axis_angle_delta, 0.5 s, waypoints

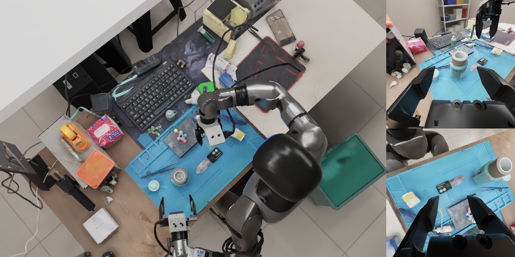R 220 31 117, -45 30 -84, 43 90 10, 53. L 154 239 128, 76 -57 -32, -60 -80 -1, 81. Camera 122 203 1201, 15 -15 -98, -68 -73 0

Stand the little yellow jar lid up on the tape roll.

right position: -1.8 -8.5 -3.5; rotation: -0.18 -0.29 0.94 34.8; gripper: 5.3
left position: 0.0 0.0 0.0; rotation: -0.39 0.06 0.92 0.1; gripper: 8.2
